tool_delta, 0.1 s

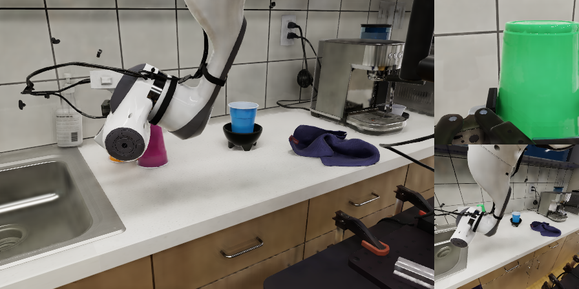R -223 210 901, -18 -1 98, 98 -1 18, 73. Camera 385, 0 35 94, 100 0 0

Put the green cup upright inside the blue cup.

R494498500502499501500
